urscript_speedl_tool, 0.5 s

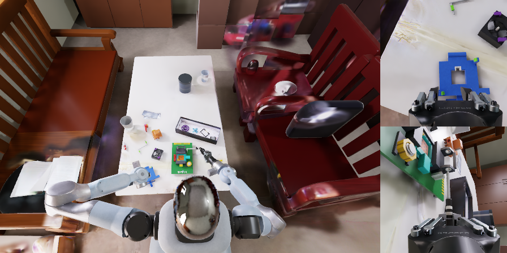R 103 1319 638, -51 34 79, -1 -92 39, 13. L -282 1307 418, -11 95 28, 93 0 36, 44. Camera 1383, 2 85 53, 100 -2 0

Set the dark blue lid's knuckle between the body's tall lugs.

speedl(in_tool([0.000, 0.000, 0.000, 0.00, 0.00, 0.00]), a=5) # right
rq_move(255) # right
speedl(in_tool([-0.001, -0.011, 0.007, 0.03, -0.10, -0.08]), a=5) # left
rq_move(147) # left
